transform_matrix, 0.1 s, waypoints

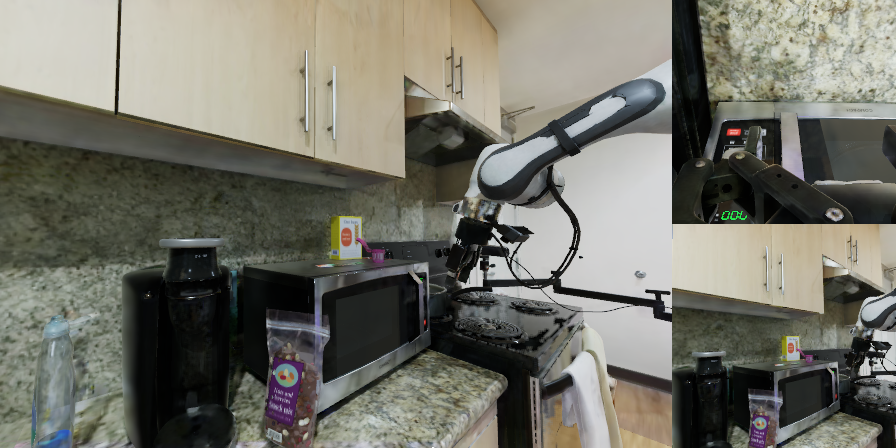R 423 -303 250, 31 -6 -95, 26 97 2, 88. Camera 365 438 373, 47 -88 5, -88 -48 -1
matrix: -0.915 0.259 0.309 0.423 0.252 0.966 -0.063 -0.303 -0.315 0.020 -0.949 0.250; gripper: 0.088

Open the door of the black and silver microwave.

matrix: -0.906 0.282 0.316 0.441 0.271 0.959 -0.081 -0.318 -0.326 0.012 -0.945 0.250
